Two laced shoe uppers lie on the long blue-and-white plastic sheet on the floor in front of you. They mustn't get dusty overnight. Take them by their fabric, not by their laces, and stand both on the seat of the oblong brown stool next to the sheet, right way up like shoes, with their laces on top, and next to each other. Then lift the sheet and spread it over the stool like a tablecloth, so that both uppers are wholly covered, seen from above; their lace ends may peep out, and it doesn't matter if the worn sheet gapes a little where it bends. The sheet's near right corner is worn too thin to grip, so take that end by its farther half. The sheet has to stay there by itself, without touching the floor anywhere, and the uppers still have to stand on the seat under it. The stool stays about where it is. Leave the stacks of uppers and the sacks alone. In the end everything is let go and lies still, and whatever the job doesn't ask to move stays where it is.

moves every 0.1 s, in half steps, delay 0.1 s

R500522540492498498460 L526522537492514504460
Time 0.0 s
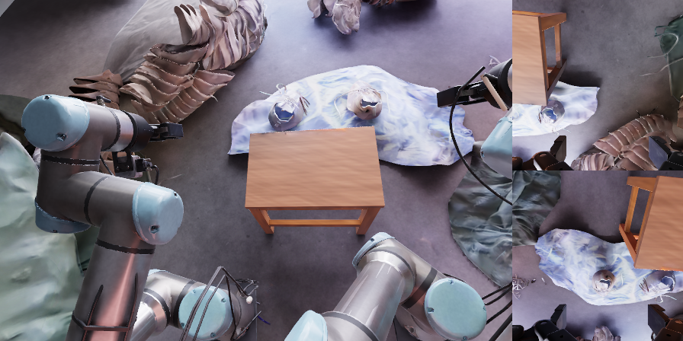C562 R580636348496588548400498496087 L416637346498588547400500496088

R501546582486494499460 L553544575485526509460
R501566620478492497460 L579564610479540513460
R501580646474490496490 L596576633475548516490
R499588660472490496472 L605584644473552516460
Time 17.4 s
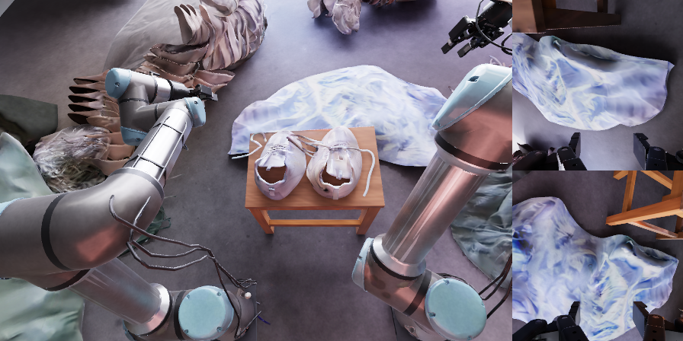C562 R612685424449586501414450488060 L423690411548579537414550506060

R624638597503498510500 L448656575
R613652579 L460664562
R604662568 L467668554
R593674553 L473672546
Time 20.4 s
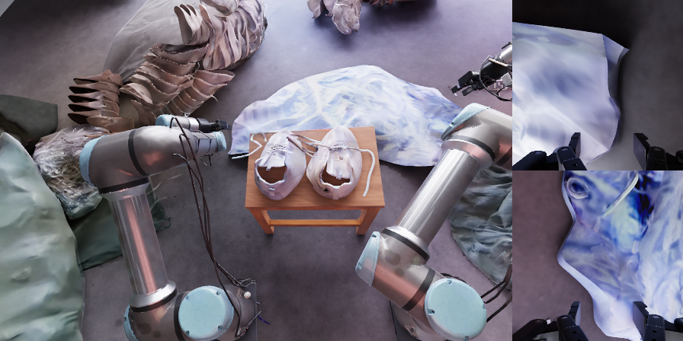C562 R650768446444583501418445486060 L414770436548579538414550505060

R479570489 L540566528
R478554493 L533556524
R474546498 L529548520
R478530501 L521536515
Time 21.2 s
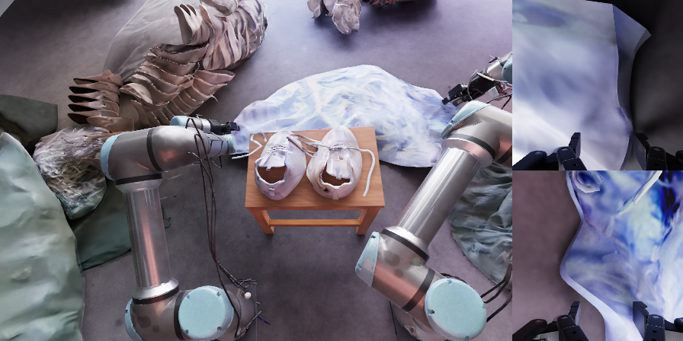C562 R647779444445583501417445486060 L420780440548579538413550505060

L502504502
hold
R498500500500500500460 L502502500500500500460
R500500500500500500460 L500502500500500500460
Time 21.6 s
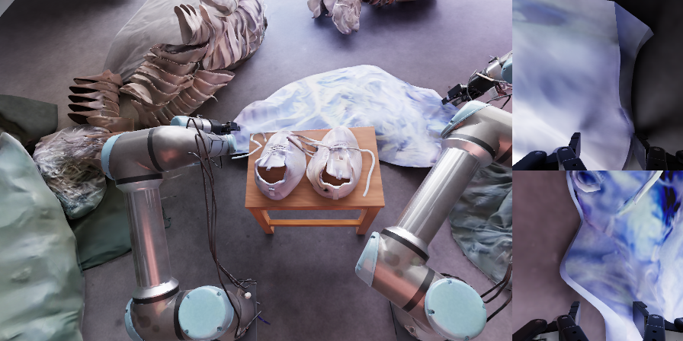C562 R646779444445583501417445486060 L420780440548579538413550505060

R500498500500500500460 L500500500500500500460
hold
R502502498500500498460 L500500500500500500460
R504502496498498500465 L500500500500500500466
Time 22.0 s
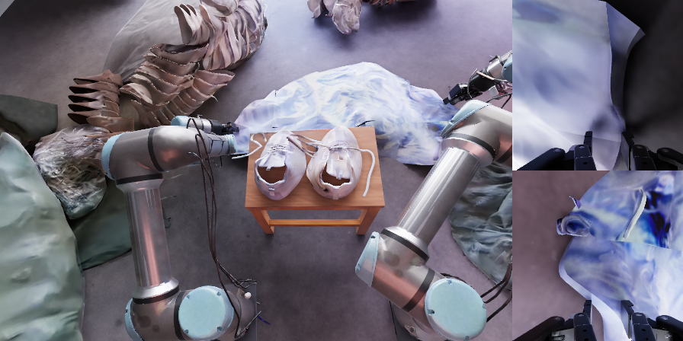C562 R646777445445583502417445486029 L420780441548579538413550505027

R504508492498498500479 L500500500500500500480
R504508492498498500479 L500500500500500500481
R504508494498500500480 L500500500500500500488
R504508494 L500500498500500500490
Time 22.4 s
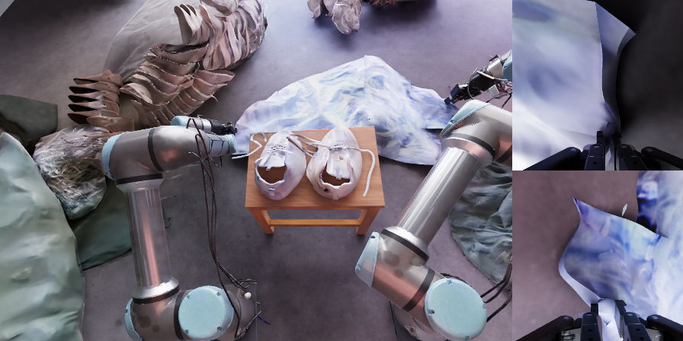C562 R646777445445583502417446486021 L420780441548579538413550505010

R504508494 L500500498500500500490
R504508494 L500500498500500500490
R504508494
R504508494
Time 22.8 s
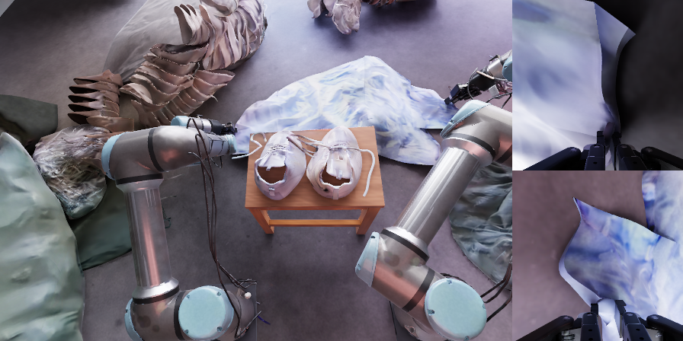C562 R646777445445583502417446486021 L420780441548579538413550505010

R504508494
R504508494
R504508494
R504508494
R504508494
R504508494
R504508494
R504508494
R504508494
R504508494
R504508494
R504508494
R504508494
R504508494
R504508494
R494474494502502500490 L500466500
R486442495504504502490 L500430500
R476412497508506502490 L500396500
R472386502512508501490 L500372502
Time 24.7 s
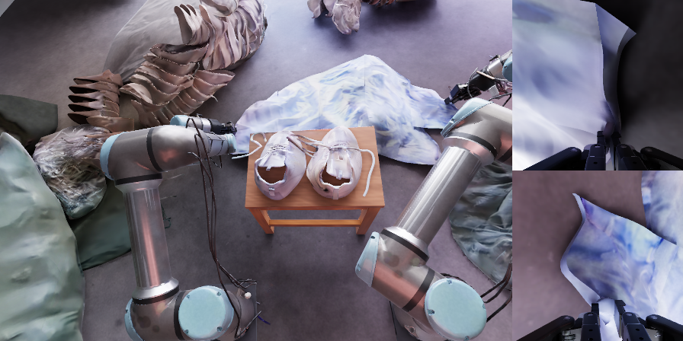C562 R645774444445583503417445486017 L420776440548579537413550505009

R468374502514510501484 L500360504
R466370502514510503486 L500356504
R464366500514510503487 L500354502
R464366500514510503489 L498352502
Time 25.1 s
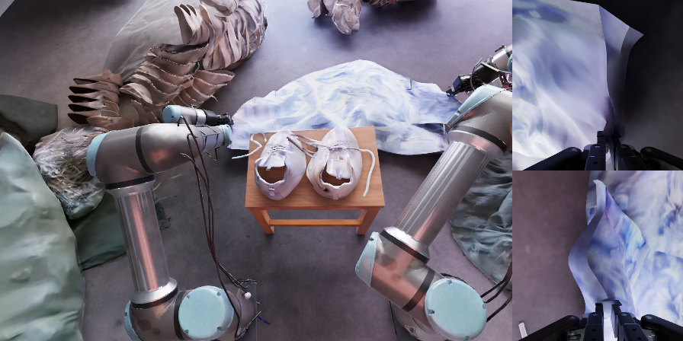C562 R641759445444582510417445486011 L420760441548579537413550505009

R464362500512508503490 L494348500
R464360498512508501490 L488346501
R460346496508506502490 L480336499
R458336494506506500491 L470326498
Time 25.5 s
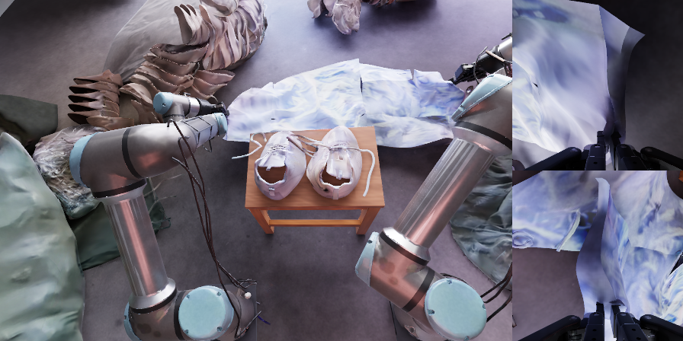C562 R637744445444581515418445486010 L420744441548580537413550505009

R455326491 L460318496500502498492
R453320489 L454312497
R451318487 L448310497
R451316485 L446310495
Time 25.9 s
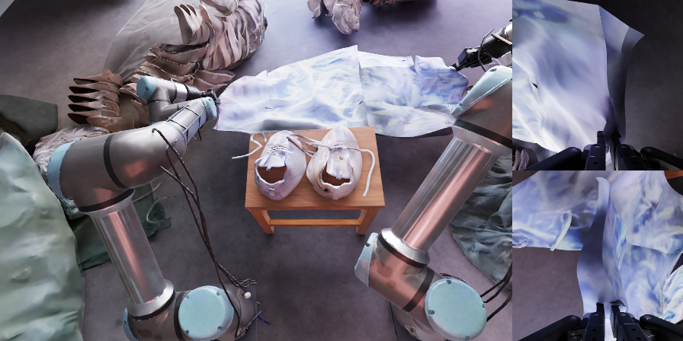C562 R631721444444581518417446487010 L415721441548579537414550505009

R451314485 L444310495
R451314485 L444308495
R451312487 L444308493
R451312485 L444308493
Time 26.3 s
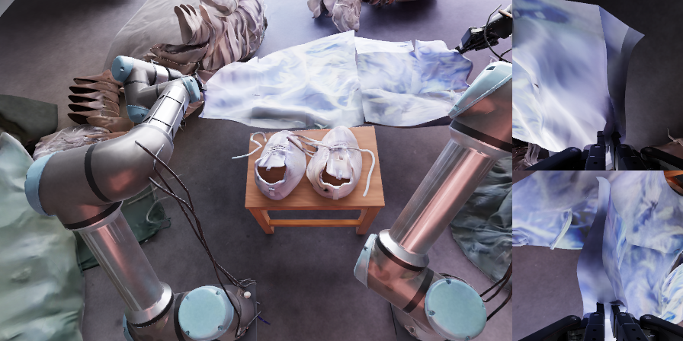C562 R625699442444581518417445487010 L409699441549579536414551505009

R451312485500502500491 L444308493502502500492
R451312485 L444308493
R451312485 L444308493
R451312485 L444308493
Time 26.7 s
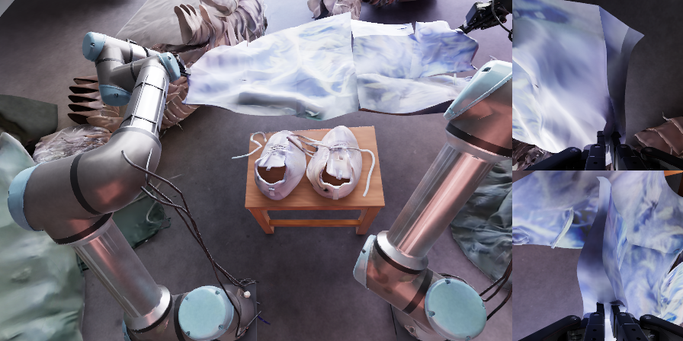C562 R619677441444581518417445488010 L402676440549579536414551506009

R451314481 L443310483
R451314477502502500491 L442312475
R450320465 L443318455
R451326457 L444324435
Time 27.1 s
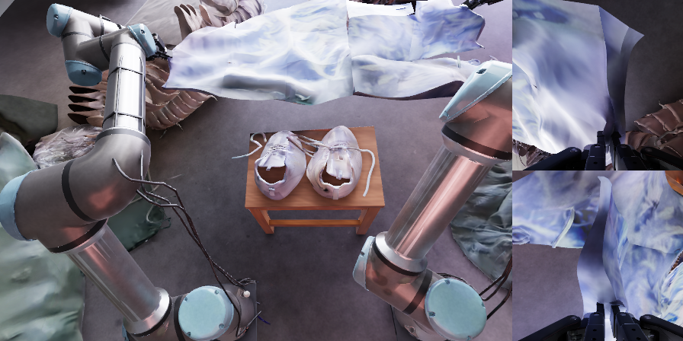C562 R613655438444581518417445488010 L395654439549579536414551506009

R455342447500496500491 L447338409502496500492
R456358438500494500491 L449350387502494500492
R460374432500490500491 L454368366502490500492
R464388426500490500491 L457382350500490500492
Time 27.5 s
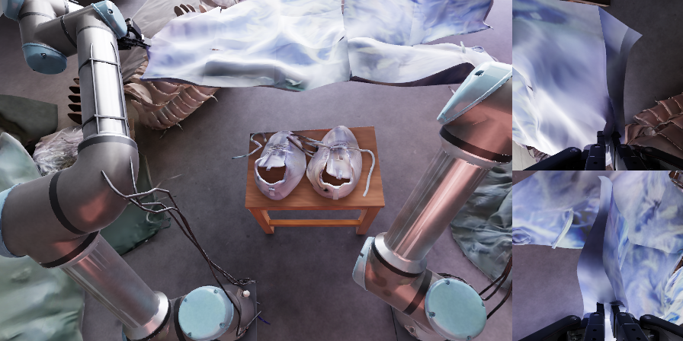C562 R608638433444581518417445487010 L390638430549579537414551506009

R467402422500488500491 L462398338500488500492
R471410418500488500491 L466408332500488500492
R475422411500488500491 L472418325500488500492
R479428409500490500491 L477426321500488500492
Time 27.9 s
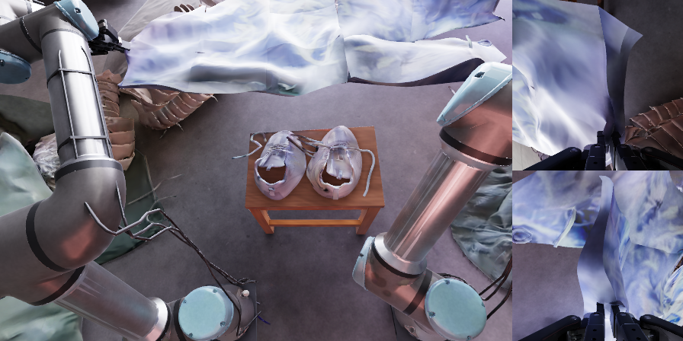C562 R603626424443580515418445483010 L385625411547579539414551502009

R485442413500488498491 L487438320500488500492
R489454420500488500491 L493448322500488500492
R494468428500486500491 L502460326500486500492
R496474434500486500491 L508470327500486502492
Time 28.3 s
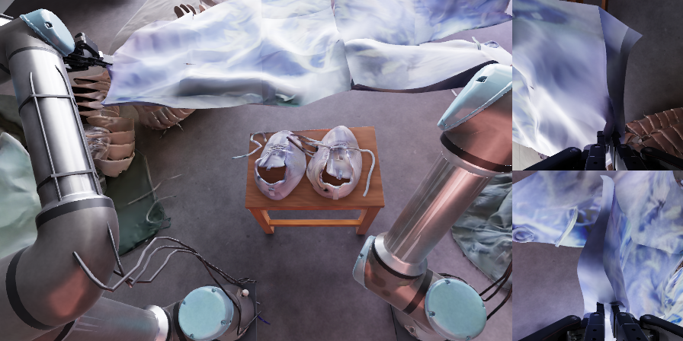C562 R600617413442581512419445478010 L383616387545579542414551497009

R498482438500486500491 L516480329500486502492
R500486440500486500491 L522488330500484502492
R503490442500486500491 L526494332500484500492
R505492442500486500491 L528498332500484500492
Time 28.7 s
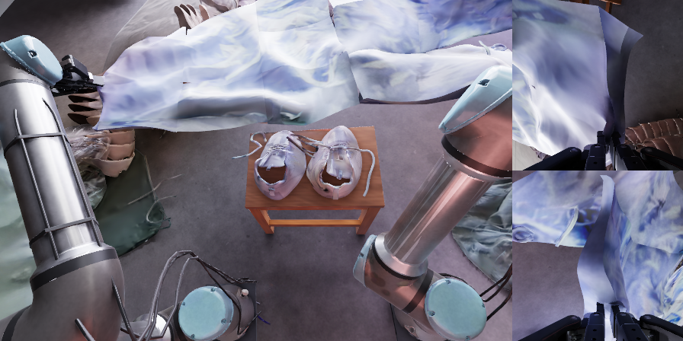C562 R600615405441581509421445474010 L385614367542579544414550492009

R505494442500486500491 L528500332502484500492
R507498442500486500491 L530502332500486500492
R507500442500486500491 L530502332500486500492
R509500441500486500491 L532502334500486500492
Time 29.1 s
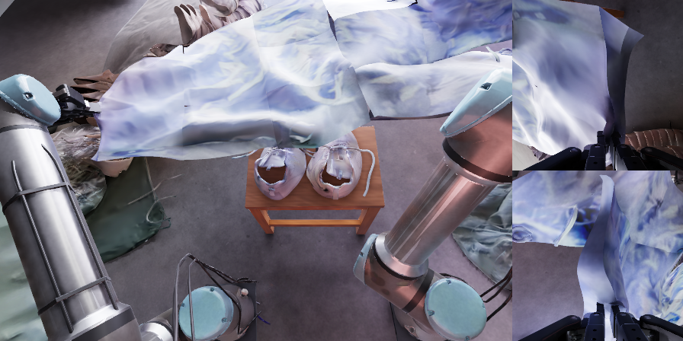C562 R600615399441581505422445469010 L389614347539579547415550486009

R509502441500486500491 L532504334500486500492
R509502441500486500491 L532504334500486500492
R508502439500486500491 L532504334500484500492
R508502439500486500491 L532504334500484500492
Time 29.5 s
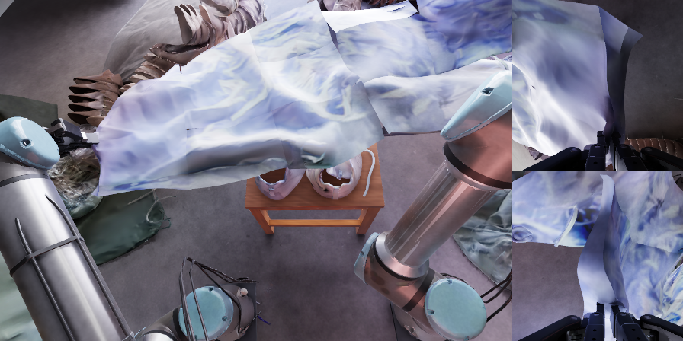C562 R601615392441581502424445464010 L392614327536579549416550481009

R508502439500486500491 L532502334500484500492
R509502441500486500491 L534502334500486500492
R507502455500488500491 L527502374500490500492
R506500470500492500491 L519502415500492500492
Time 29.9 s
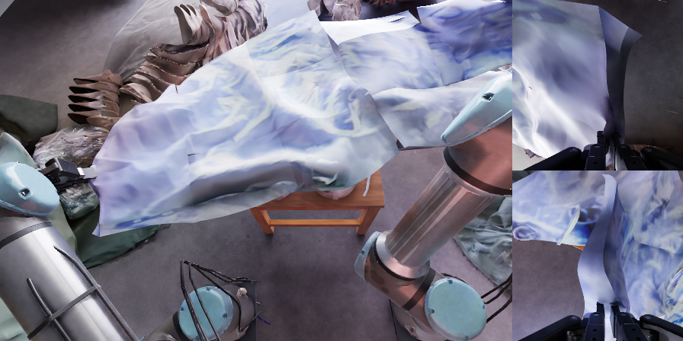C562 R601615385441581498427445460010 L396614308533579551417550476009

R505500482 L511502451
R503500490 L507500476
R504500494 L503500488
R502500496 L502500494
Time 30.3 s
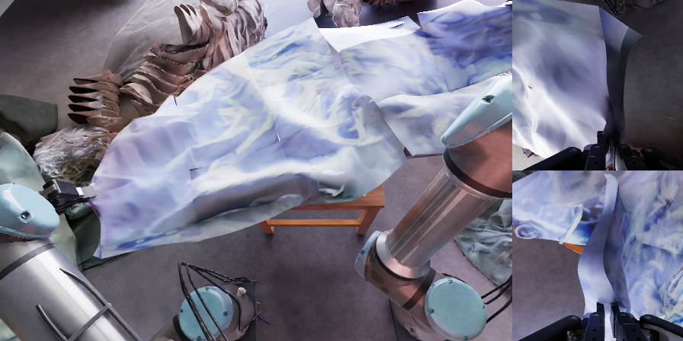C562 R602615383441581497428445458010 L397614302532579552418550474009

hold
hold
hold
hold
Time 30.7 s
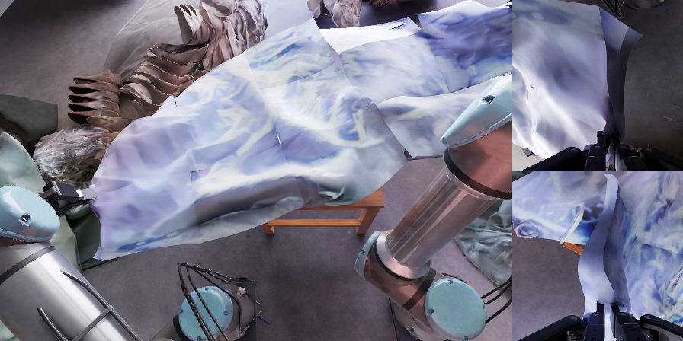C562 R602615382441581497428445458010 L397614301532579552418550474009

hold
hold
hold
hold
hold
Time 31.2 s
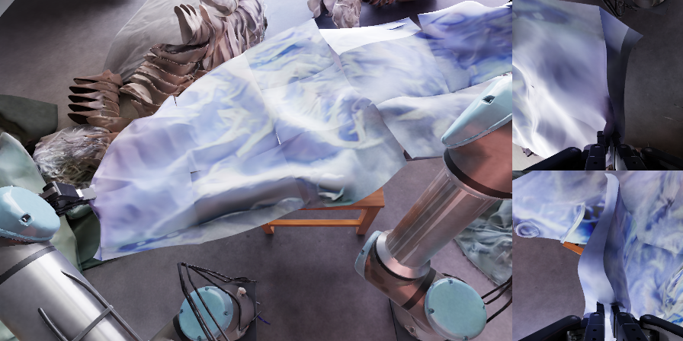C562 R602615382441581497428445458010 L397614301532579552418550474009

hold
hold
hold
hold
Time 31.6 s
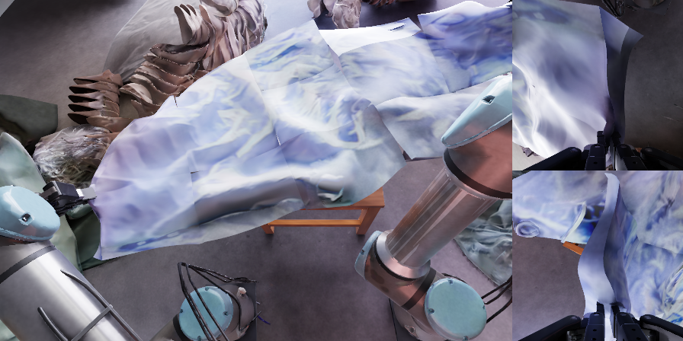C562 R602615382441581497428445458010 L397614302532579552418550474009

hold
hold
hold
hold
hold
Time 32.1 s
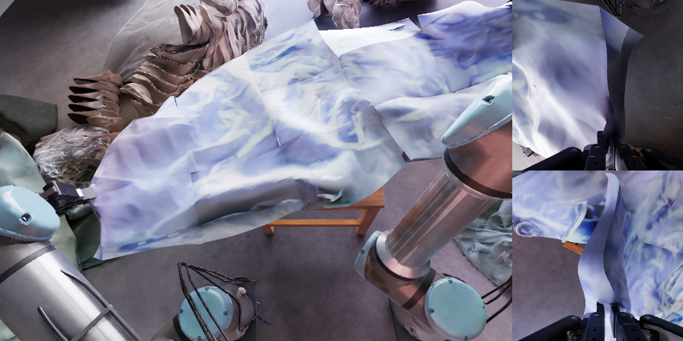C562 R602615382441581497428445458010 L397614302532579552418550474009

hold
hold
hold
hold
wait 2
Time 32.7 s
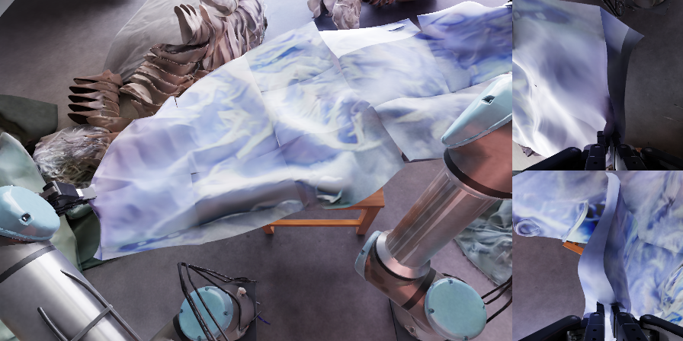C562 R602615382441581497428445458010 L397614302532579552418550474009

hold
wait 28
R500526500 L502528500
R498554500 L504554500
R498578498 L506580500502502502492
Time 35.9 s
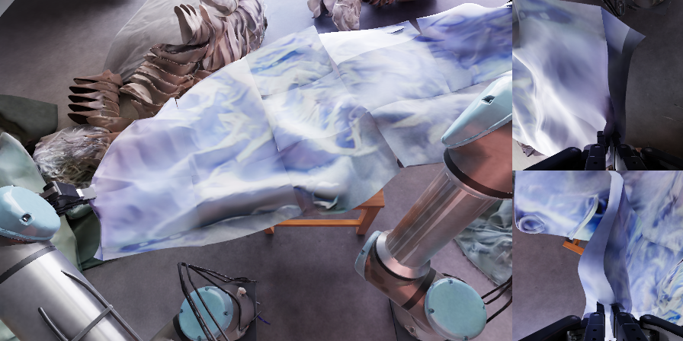C562 R602617382441580497428445458010 L397616302532579552418550474009

R496592496 L506596500
R496602496 L506606500
R494606496 L506610502
R494606496 L508610502
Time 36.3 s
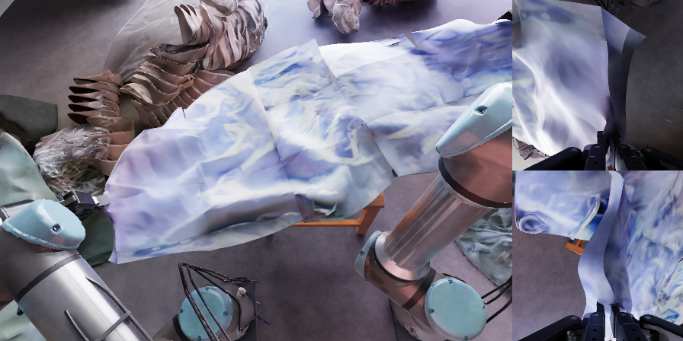C562 R602628382441580497428445458010 L398627302532579552417550475009

R494606494500500502491 L508610502502500498492
R492604494500502508491 L508606502502500492492
R492600494499502512491 L508602502503500488492
R492598494499502516491 L510598501503500482492
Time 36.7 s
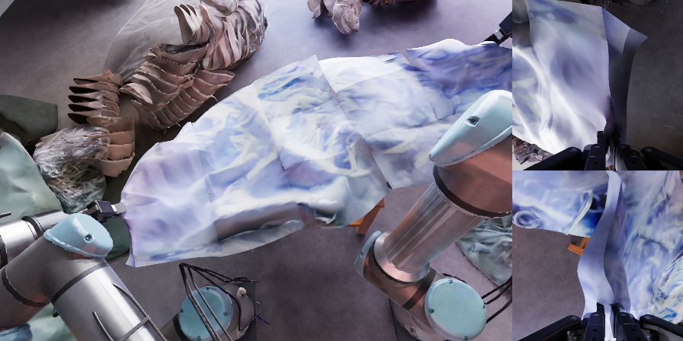C562 R601639382440580497428444458009 L399639302533579553418551475009

R490594495497500520491 L510596503505500480492
R488594495497500522491 L512596503505500478492
R488594495497500524491 L512596505505500476492
R486594493495500522491 L516594507503500476491
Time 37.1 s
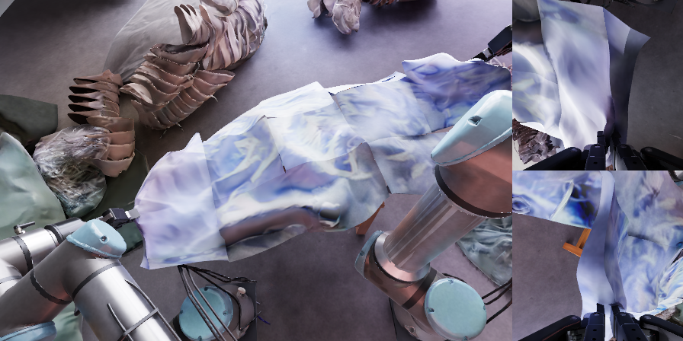C562 R600652381433574496433438459009 L400652302539574554422558476009

R484594493495500522492 L518594507503500478491
R481594491495500520492 L520594507503500478492
R479594491497500520492 L520594507503500480492
R484572493497500516492 L516570505503500484492
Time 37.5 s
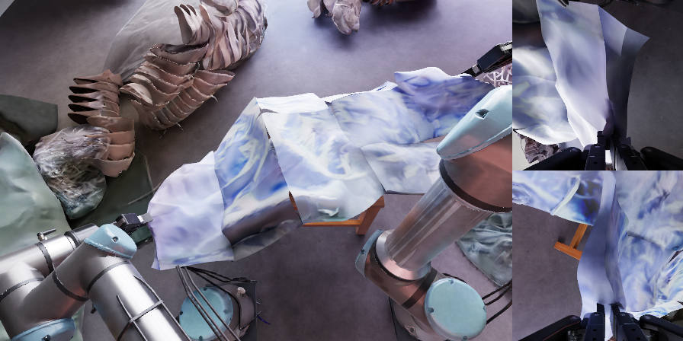C562 R598663380427568495439431460009 L402663303546570555428566477009

R488550495499500512492 L512548503501500488492
R494528496498500506492 L508528504502500494492
R496514498 L504514502
R498508500 L502506502
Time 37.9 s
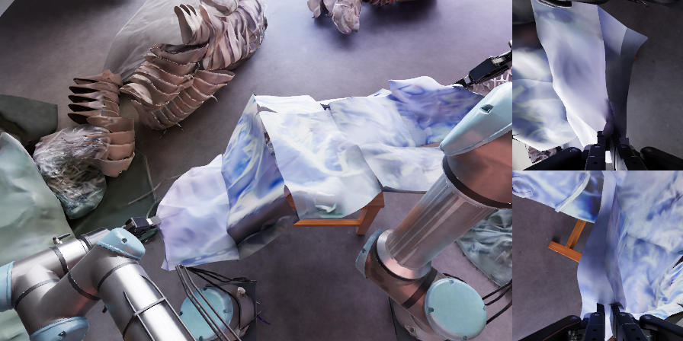C562 R597669380424564494442428461009 L403669303549567555431569478009

R500504500
hold
hold
hold
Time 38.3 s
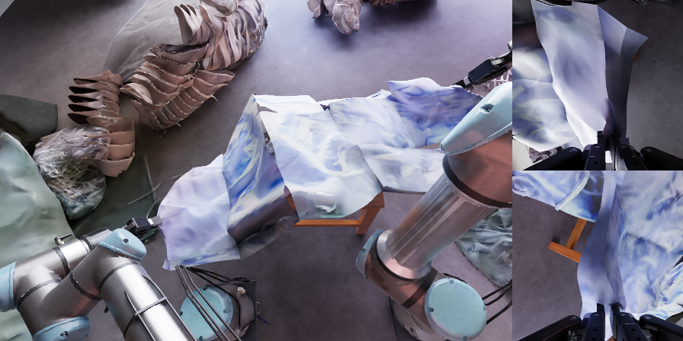C562 R597669380424564494443428461009 L403669304549567556431569478009

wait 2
R500498500500500500540 L500500500500500500540
R500498500500500500540 L500500500500500500540
R500500500500500500540 L500500500500500500540
R500500500500500500540 L500500500500500500540
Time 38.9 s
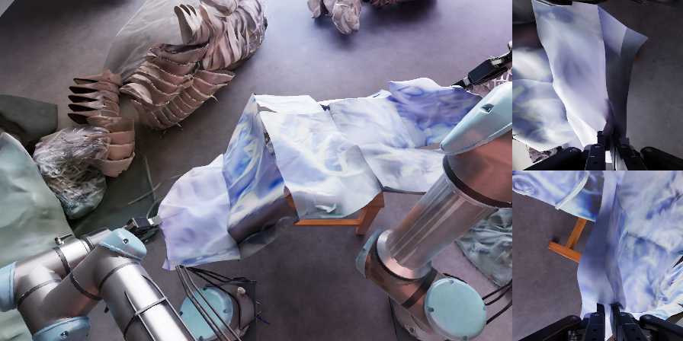C562 R597669380424564494443428461022 L403669304549567556431569478018

R500500500500500500538 L500500500500500500540
R500500500500500500523 L500500500500500500528
R500500500500500500511 L500500500500500500514
R500500500500500500511 L500500500500500500511
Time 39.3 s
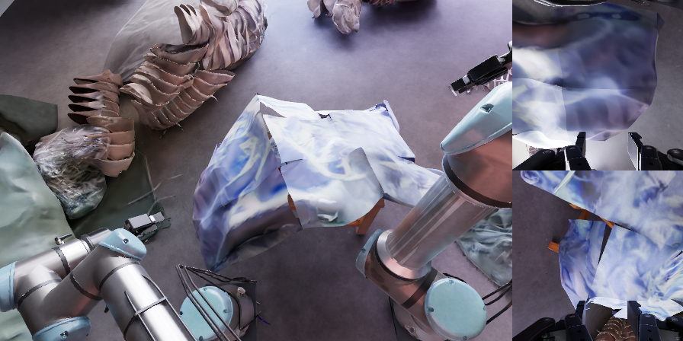C562 R597669380424564494443428461054 L403669304549567556431569478052

hold
hold
hold
hold
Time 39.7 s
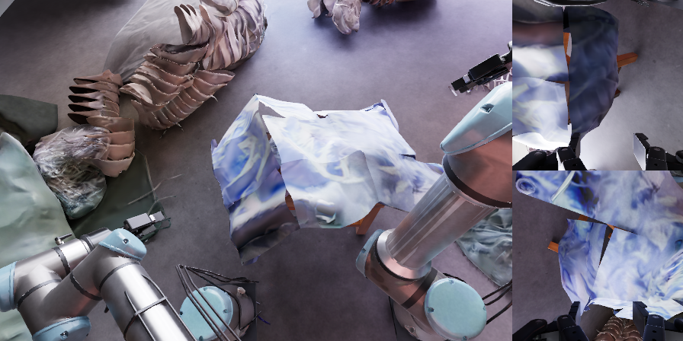C562 R597669380423564494443428461060 L403669304549567556431569478060

hold
hold
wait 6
R515466521500500500528 L485482483500500500528
R533432544502500500528 L472462468500500500528
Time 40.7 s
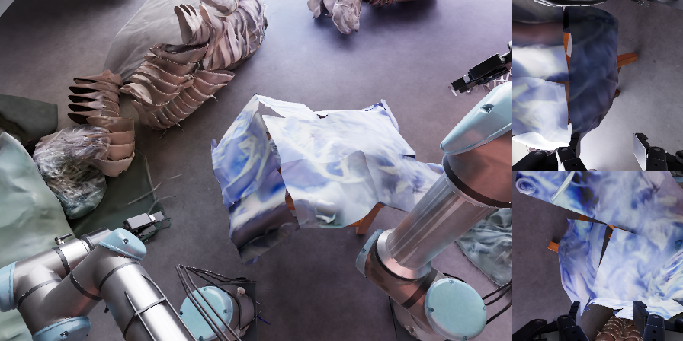C562 R597669380424564494443428461060 L403669303549567556431569478060

R536396560502500500528 L458440462500500500528
R532372570500500500527 L448426461500500500528
R506364562507516484513 L445416479500500500516
R481364549514532465500 L442410495
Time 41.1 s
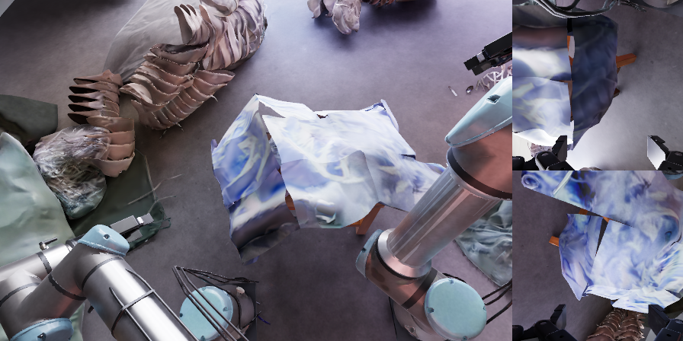C562 R601659386424564495442428461088 L399663300550567556431569478087

R448366533521546451500 L445408515
R423364519528554438500 L446406531
R402366508530558434500 L448408543
R392366500532560432500 L451408551
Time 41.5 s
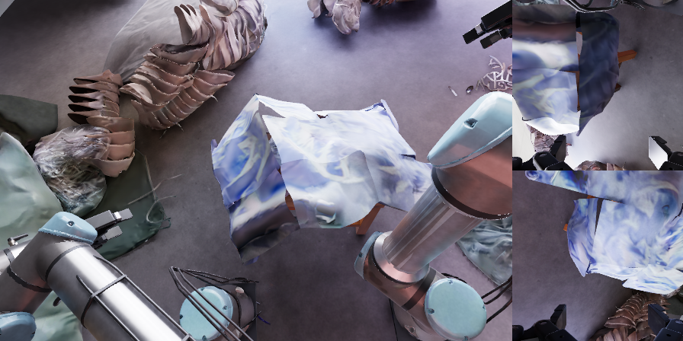C562 R595641391441579514421447469088 L392651301550567556431569478088

R388366497532562432500 L453410557
R385364495532562432500 L453410559
R412396495525548448500 L465432546
R440426496518534465500 L476454531
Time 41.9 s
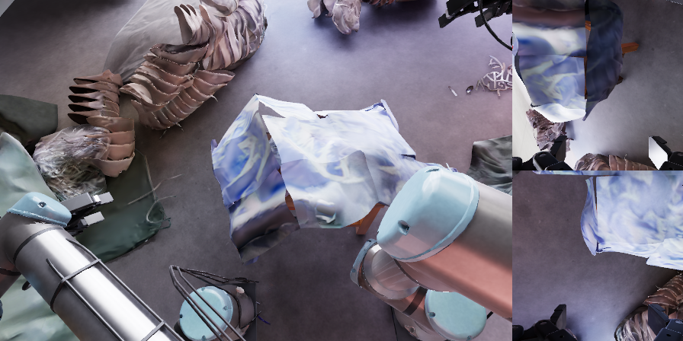C562 R581625391472589535404475485088 L386640308549567556431569478088

R466456496513520481500 L487474519
R484478497508510492500 L494486508
R492490498504504496500 L498492504
R496496498 L498496502
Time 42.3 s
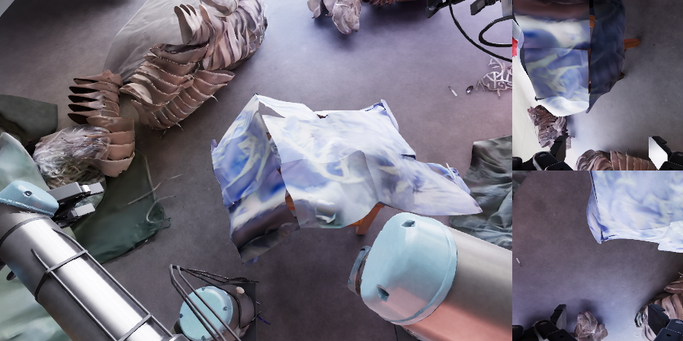C562 R577620391482589542402483493088 L384637310549567556431569478088

hold
hold
hold
hold
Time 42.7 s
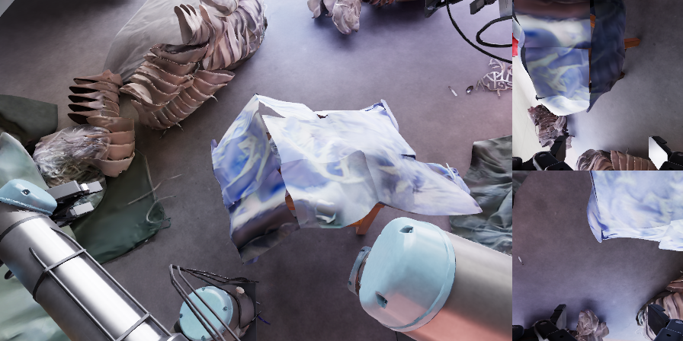C562 R577620391483589542402484493088 L384636311550567556431569478088

hold
hold
hold
hold
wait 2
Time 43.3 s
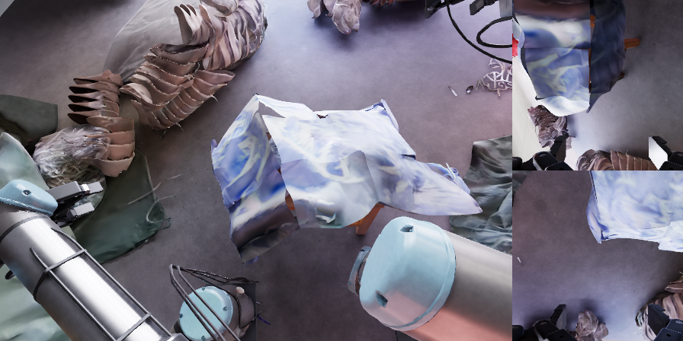C562 R577620391482589542402484492088 L384637310550567555431569478088

hold
hold
hold
hold
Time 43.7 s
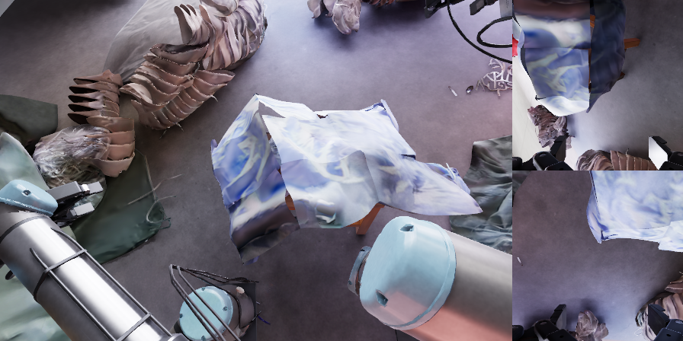C562 R577620391482589542402484492088 L384637310550567556431569478088

hold
hold
hold
hold
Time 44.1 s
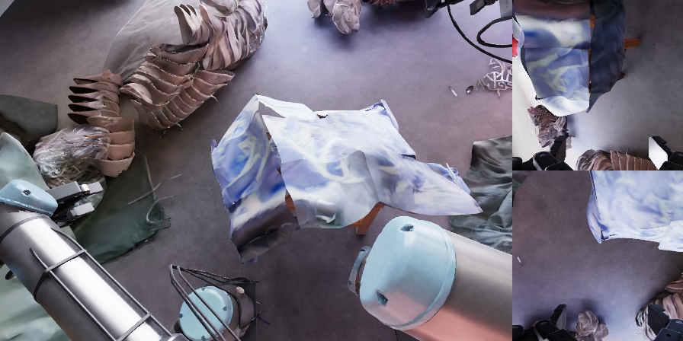C562 R577620391482589542402484493088 L384637310550567556431569478088

done
